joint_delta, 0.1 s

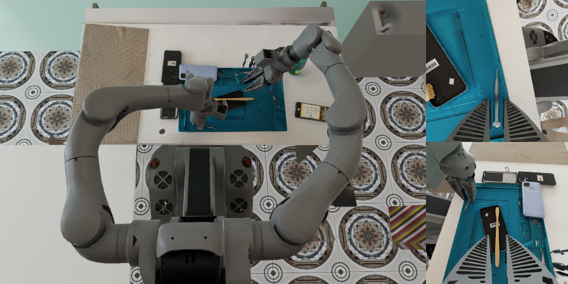R joints 10 -45 -119 -54 51 9 73, 585 -197 135, -4 56 -83, 100 6 0, 27. L joints -5 13 109 -90 -32 58 -52, 468 -17 22, 1 0 -100, -97 25 0, 23. Camera -6 -43 1244, 31 -1 -95, -2 -100 1

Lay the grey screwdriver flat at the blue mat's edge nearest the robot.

R500500500500500500500501 L477507492483494510485501
